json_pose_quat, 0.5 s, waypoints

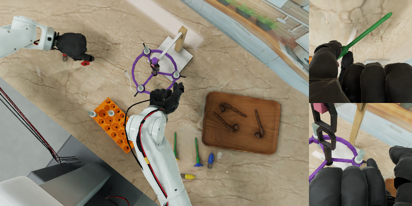R 541 -81 216, 100 2 -6, 6 -22 97, 30, tips -31 -114 188, -12 -157 201, -24 -119 109, -11 -114 98, 0 -120 88. L 430 262 75, -13 -26 -96, 78 -62 6, 9, tips -32 143 197, -27 152 189, -32 128 106, -16 126 95, -5 130 83. Camera 352 -123 1292, 9 6 -99, 61 -79 0
{"right": {"position": [0.541, -0.081, 0.216], "rotation": [0.424, 0.565, 0.457, 0.540], "gripper": 0.030, "thumb": [-0.031, -0.114, 0.188], "index": [-0.012, -0.157, 0.201], "middle": [-0.024, -0.119, 0.109], "ring": [-0.011, -0.114, 0.098], "little": [0.000, -0.120, 0.088]}, "left": {"position": [0.430, 0.262, 0.075], "rotation": [0.089, 0.894, 0.425, -0.114], "gripper": 0.009, "thumb": [-0.032, 0.143, 0.197], "index": [-0.027, 0.152, 0.189], "middle": [-0.032, 0.128, 0.106], "ring": [-0.016, 0.126, 0.095], "little": [-0.005, 0.130, 0.083]}}

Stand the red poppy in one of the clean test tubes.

{"right": {"rotation": [0.424, 0.564, 0.458, 0.541], "gripper": 0.032, "thumb": [-0.030, -0.114, 0.188], "index": [-0.012, -0.157, 0.200]}, "left": {"position": [0.492, 0.196, 0.163], "rotation": [0.280, 0.782, 0.493, -0.259], "gripper": 0.000}}
